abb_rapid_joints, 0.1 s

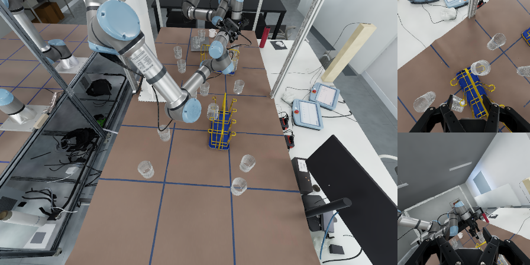R joints 46 -43 87 2 105 61, 548 41 522, 31 95 3, 83 -25 -50, 88. L joints -66 -124 -95 -83 -133 1, 643 360 270, 6 -8 -100, -65 -76 2, 79. Camera 403 -1122 1004, -2 57 -82, 100 5 1
T_ROB_R: MoveAbsJ [46.4,-43.0,86.7,1.9,105.0,61.5], vmax, fine, tool0;
T_ROB_R: g_MoveTo 87.8;
T_ROB_L: MoveAbsJ [-66.0,-123.7,-94.5,-82.9,-132.9,1.5], vmax, fine, tool0;
T_ROB_L: g_MoveTo 79.4;

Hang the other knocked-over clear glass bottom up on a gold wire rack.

T_ROB_L: MoveAbsJ [-71.3,-117.2,-102.2,-82.3,-136.0,-18.1], vmax, fine, tool0;
T_ROB_L: g_MoveTo 78.9;
